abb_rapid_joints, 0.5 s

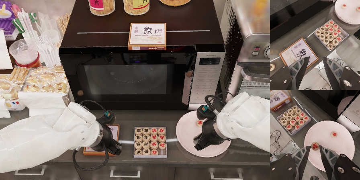R joints 30 -41 -45 -103 100 40 5, 474 -145 60, 29 31 -91, 72 -69 0, 24. L joints -17 -33 27 -112 -115 47 22, 450 132 61, 34 -26 -91, -62 -79 0, 37. Camera 2 0 847, 65 7 -75, 5 -100 -5
T_ROB_R: MoveAbsJ [30.3,-41.5,-45.1,-103.1,100.2,40.1,4.9], vmax, fine, tool0;
T_ROB_R: g_MoveTo 24.1;
T_ROB_L: MoveAbsJ [-17.1,-33.4,26.6,-112.1,-115.2,47.4,21.8], vmax, fine, tool0;
T_ROB_L: g_MoveTo 37.1;

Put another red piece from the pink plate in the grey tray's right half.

T_ROB_R: MoveAbsJ [26.5,-52.5,-39.8,-101.0,109.3,39.7,-2.2], vmax, fine, tool0;
T_ROB_R: g_MoveTo 20.7;
T_ROB_L: MoveAbsJ [-21.6,-15.2,31.2,-105.0,-80.2,52.7,-14.4], vmax, fine, tool0;
T_ROB_L: g_MoveTo 37.9;
